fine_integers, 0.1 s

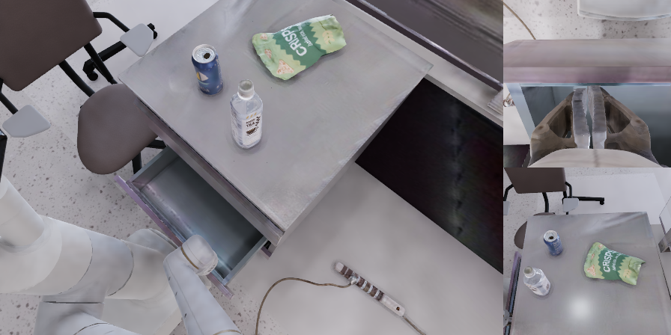R 202 -168 -399, 11 1 -99, 2 100 1, 0. Camera 230 -327 676, 27 24 -93, 67 -74 0
20151,-16751,-39865,381,30312,101,0

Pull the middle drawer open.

19959,-16882,-39852,361,30368,57,0
